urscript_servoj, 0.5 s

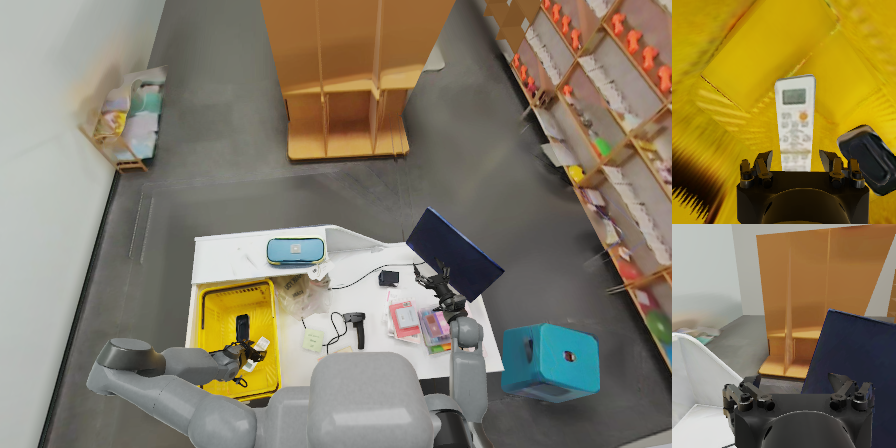R joints -82 66 51 108 23 -19 -25, 528 -336 282, 92 25 -29, 26 -97 -2, 89. L joints -23 -23 128 -107 103 1 18, 268 324 38, 29 -18 -94, 54 84 0, 66. Camera 50 -5 1488, 47 0 -88, -2 -100 -2
servoj([-1.4321, 1.1477, 0.8834, 1.8782, 0.3948, -0.3389, -0.4450]) # right
rq_move(0) # right
servoj([-0.4010, -0.4049, 2.2296, -1.8648, 1.7906, 0.0202, 0.3069]) # left
rq_move(67) # left

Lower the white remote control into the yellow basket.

servoj([-0.5467, -0.2911, 2.2743, -1.9611, 1.8315, -0.0981, 0.2897]) # left
rq_move(64) # left
